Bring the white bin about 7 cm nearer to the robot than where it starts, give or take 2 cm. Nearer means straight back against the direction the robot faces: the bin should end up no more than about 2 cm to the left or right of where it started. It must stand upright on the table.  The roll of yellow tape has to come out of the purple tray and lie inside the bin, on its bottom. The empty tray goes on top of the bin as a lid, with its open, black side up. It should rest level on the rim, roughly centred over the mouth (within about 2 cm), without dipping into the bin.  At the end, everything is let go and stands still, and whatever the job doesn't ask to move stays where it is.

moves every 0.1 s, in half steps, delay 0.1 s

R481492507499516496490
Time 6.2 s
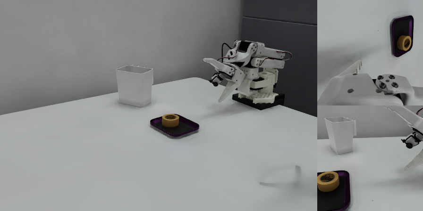C521 R538576460452581467573558537116

R463486516499532492490
R454480520498540488481
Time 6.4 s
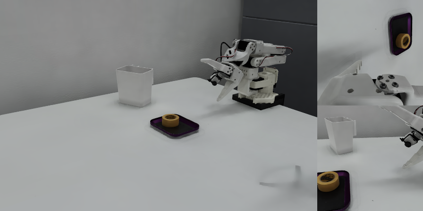C521 R536575461451582469576557532110

R450478521498540488487
R448478522496540489479
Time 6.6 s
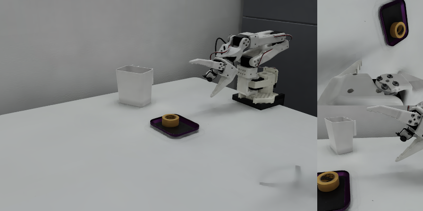C521 R531573462451584475582554520099

R445476523496540489486
R441476525495540487477
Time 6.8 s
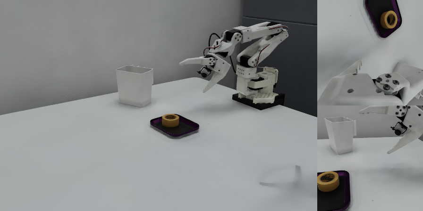C521 R526570464451585481586551507087

R439474525494540489484
R442476526495538487475
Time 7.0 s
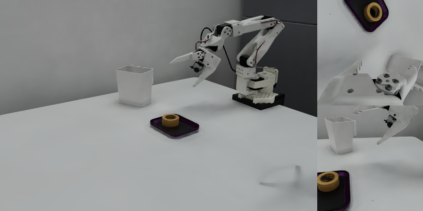C521 R519566466451586485587549493073

R439476525495536487482
R460486517496524491490
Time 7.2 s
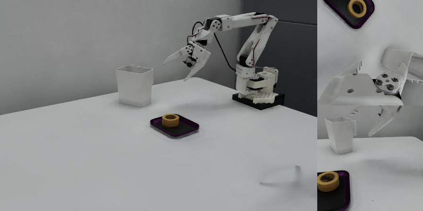C521 R513563468453588489587545481058

R460486519497522493481
R454484524496526491483
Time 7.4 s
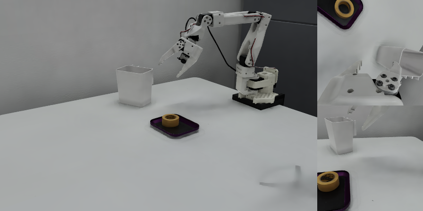C521 R508561470454588492587542473049

R455484521496524491489
R475494514498514494500
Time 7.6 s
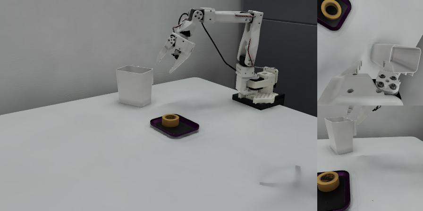C521 R504558472456590494585539465036

R479502512498512494495
R473504514497514493495
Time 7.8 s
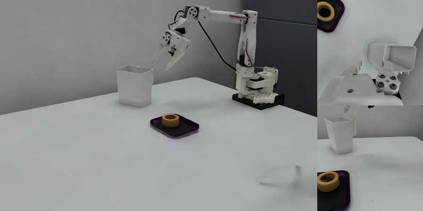C521 R501557472457590495584538462035

R474504516498514494500
R480504514499512496500
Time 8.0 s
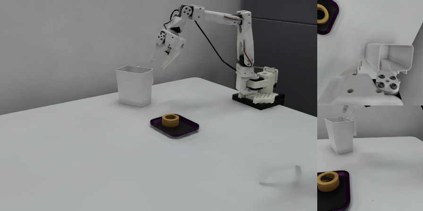C521 R499557473458591496583536458031

R483506513498510494500
R485506512498508494500
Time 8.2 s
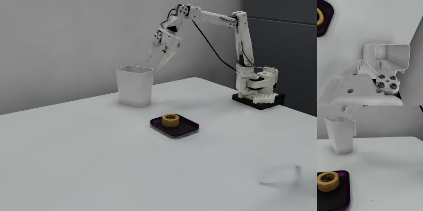C521 R497557474459591497582535455031

R487506511500508496500
R486506509499508496500
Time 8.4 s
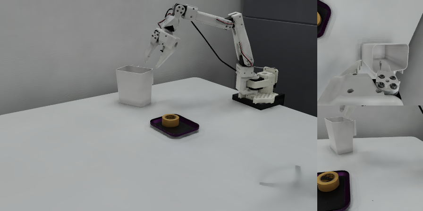C521 R495556474459591497581534453031

R486506509499508496500
R491506510500506496500
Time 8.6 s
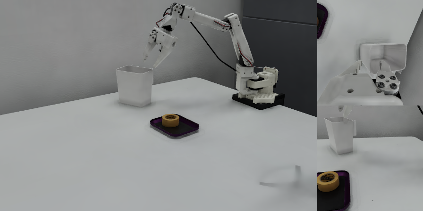C521 R494556475460591497580534451031

R497508510
R499506509
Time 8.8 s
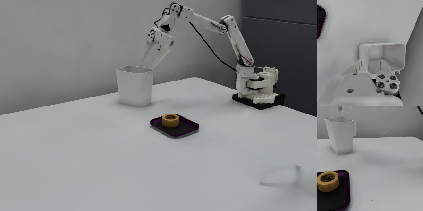C521 R493556475460592498580533450031

R498506507
R500508506
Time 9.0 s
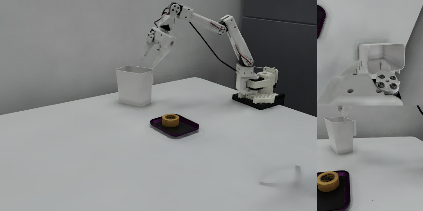C521 R493556475460592498580533450031

R501508508
R500504504
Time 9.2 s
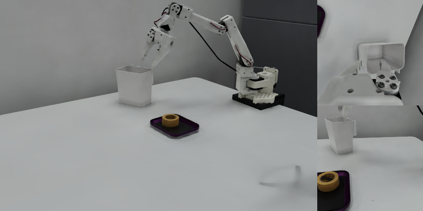C521 R493556475460592498580533450031

hold
R501504502
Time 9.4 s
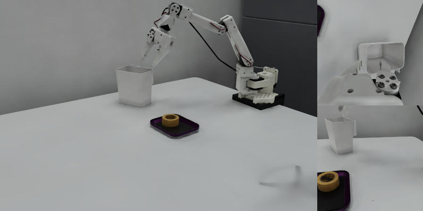C521 R493556476460592498580533449031

hold
hold
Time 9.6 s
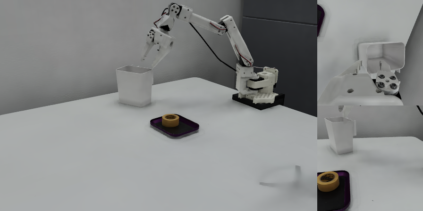C521 R493557476461592498580533449031

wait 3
R500522500500502494500
R499542498500502489500
R499544498500502489500
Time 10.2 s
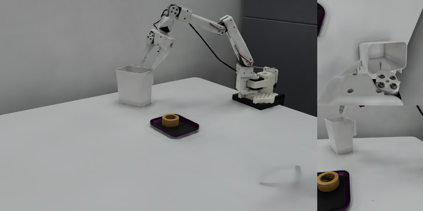C521 R493559476463593498580531449031

R500536500499502492500
R494518502499504496479
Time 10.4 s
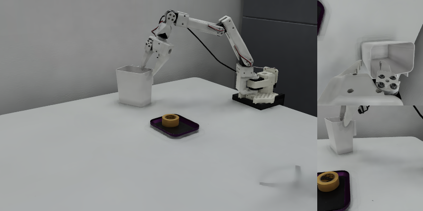C521 R493563476466594499581528448031

R491508504499504498479
R491500504501502502478
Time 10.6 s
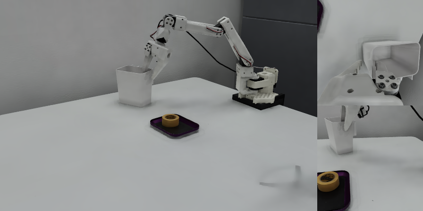C521 R492566476468595499581526447017

R496498501501500502488
hold
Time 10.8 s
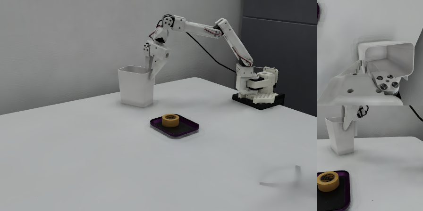C521 R492565477468595499580527447003

hold
hold
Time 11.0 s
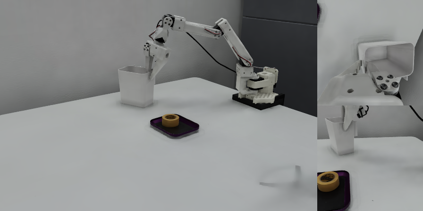C521 R492565477468595499580527447003

R497474499498500507498
R497450499499500513498
R497462499501500513498
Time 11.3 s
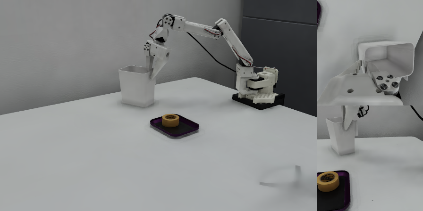C521 R492564477468595499580526447003

R497480499499500509498
R499490498
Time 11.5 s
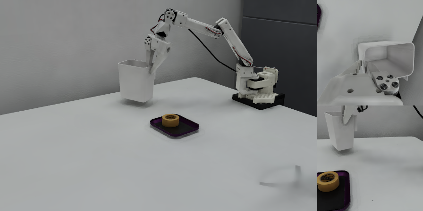C521 R492561477465594499579529446003

R497494499
R499494498
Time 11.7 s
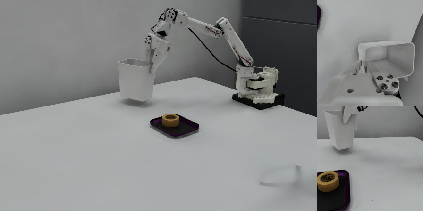C521 R492561477464593499579529446003

R499496498
R499496498
hold
R521500516499512496498
R543502533496524489498
R548502542495530487498
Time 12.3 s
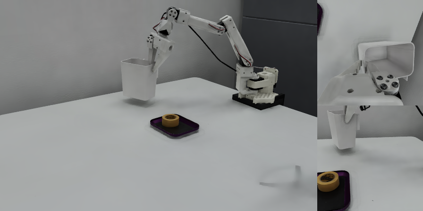C521 R495560478467594500577527442003

R545502539496532491498
R531512527496522495498
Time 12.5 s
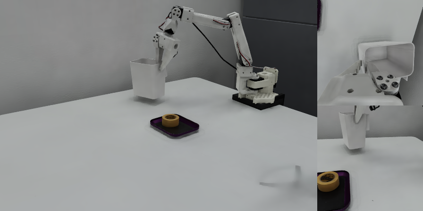C521 R500561483472596502571522433003

R520526518499514496498
R510526509499508496498
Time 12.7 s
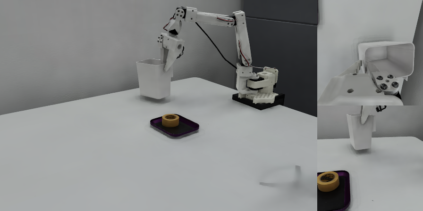C521 R503562485473596502566520428003

R501520504
R501512502500500500522
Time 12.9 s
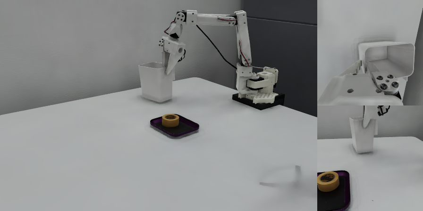C521 R504565486474597503565520426003

R501506502500500500522
R501504502500500500516
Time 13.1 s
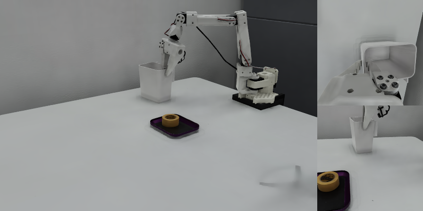C521 R504565486474596503565520426014

R501504502
hold
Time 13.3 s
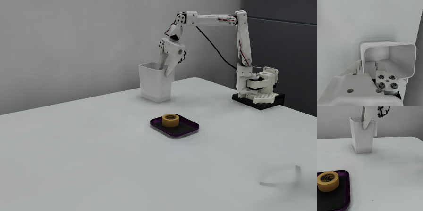C521 R504565486473596503565520426024

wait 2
R504466499
R505430496
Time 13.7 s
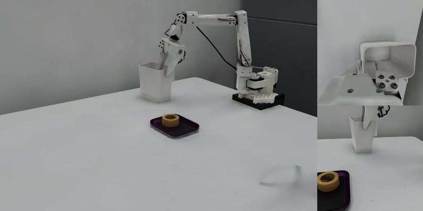C521 R504565486474597503565519426024

R500448496
R497486497
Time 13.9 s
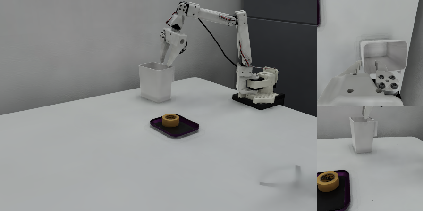C521 R504557486473596503564520426024

hold
hold
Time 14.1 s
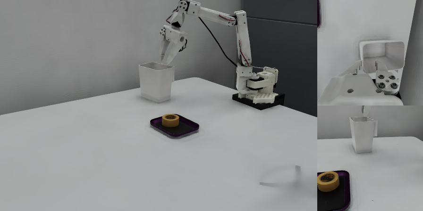C521 R504557486472596503564521426024

hold
hold
